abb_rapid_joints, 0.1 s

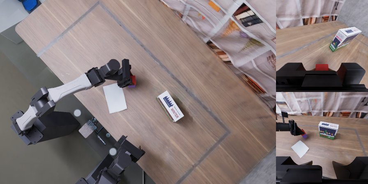R joints 7 75 62 -24 -3 0, 366 -198 196, 78 14 -61, 15 -99 -4, 73. L joints -14 137 112 -12 27 6, 581 32 82, 58 -62 -53, -63 -76 19, 38. Camera 463 -128 1437, 7 7 -99, 72 -70 0
T_ROB_R: MoveAbsJ [6.6,75.0,61.6,-24.5,-3.1,0.4], vmax, fine, tool0;
T_ROB_R: g_MoveTo 73.2;
T_ROB_L: MoveAbsJ [-13.7,137.0,111.7,-11.6,27.4,6.1], vmax, fine, tool0;
T_ROB_L: g_MoveTo 38.3;

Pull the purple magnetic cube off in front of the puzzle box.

T_ROB_R: MoveAbsJ [8.9,79.1,56.2,-12.4,-6.7,-0.8], vmax, fine, tool0;
T_ROB_L: MoveAbsJ [-11.7,133.7,112.1,-14.7,33.9,0.7], vmax, fine, tool0;
T_ROB_L: g_MoveTo 0.0;
